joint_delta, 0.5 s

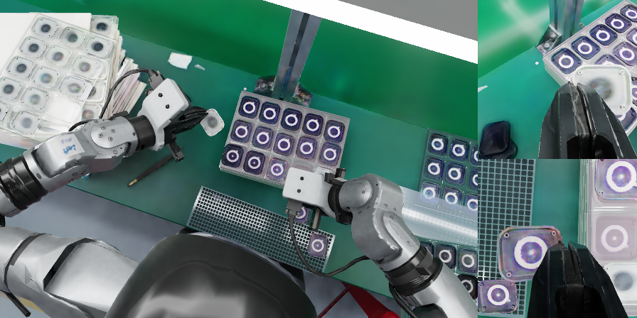R joints -48 -46 51 -23 4 50 64, 217 -54 64, -9 40 -91, 99 17 -2, 2. L joints 20 80 12 -37 -71 23 0, 261 164 146, 71 -46 -52, -53 -85 2, 1. Camera 102 20 720, 20 9 -98, 43 -90 0

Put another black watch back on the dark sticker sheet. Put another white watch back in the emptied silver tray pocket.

R519481493468501501492498 L302481309523542525500499
